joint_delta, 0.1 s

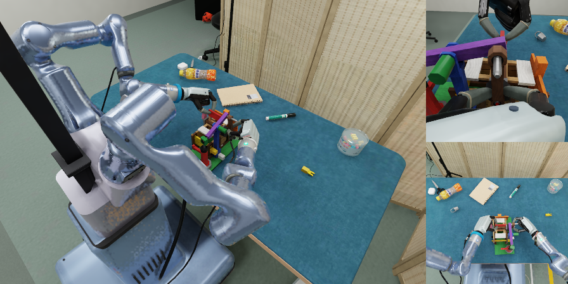R joints 11 -99 51 -83 -129 13 56, 403 -109 130, -10 92 -38, 99 11 1, 13, tips -6 78 131, -4 116 138, -12 86 85, -30 85 81, -49 91 78. L joints -74 -93 -10 -108 14 78 10, 400 -13 155, 1 -77 -64, 100 5 -5, 6, tips -8 79 131, -6 111 137, 5 86 86, 23 87 81, 41 93 79. Camera -130 -521 780, 49 47 -73, 68 -73 0

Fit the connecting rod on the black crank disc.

R542541454529495544551487t500500500i500500500m500500500 L501501501499503497498494t500500500i500500500r500500500
